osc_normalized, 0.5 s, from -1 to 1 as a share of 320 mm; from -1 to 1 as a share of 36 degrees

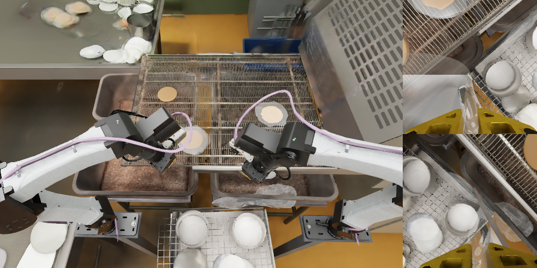R 134 -88 164, 19 21 -96, 75 -66 0, 9. L 157 166 188, 25 -20 -95, -60 -80 1, 9. Camera -160 38 845, 52 3 -85, 2 -100 -2

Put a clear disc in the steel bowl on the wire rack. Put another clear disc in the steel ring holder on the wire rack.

[-0.220, -0.032, -0.347, 0.000, -0.008, 0.141, 0.95, -0.348, -0.161, -0.150, -0.003, -0.001, -0.592, 0.97]
